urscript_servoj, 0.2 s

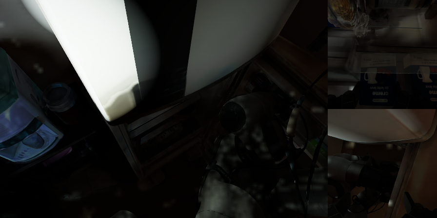R joints 58 -28 -81 -67 12 40 -38, 276 -456 499, -14 64 -75, 42 -65 -63, 89. L joints 27 -25 -94 -113 -87 160 -112, 243 -447 302, 21 -82 -53, 97 25 0, 60. Camera 16 62 906, 46 -16 -87, -33 -95 0
servoj([1.0045, -0.4811, -1.4094, -1.1663, 0.2115, 0.7063, -0.6565]) # right
rq_move(0) # right
servoj([0.4765, -0.4413, -1.6361, -1.9806, -1.5190, 2.7971, -1.9537]) # left
rq_move(84) # left

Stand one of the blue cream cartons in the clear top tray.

servoj([0.4638, -0.4513, -1.6254, -1.9858, -1.5071, 2.8015, -1.9695]) # left
rq_move(197) # left
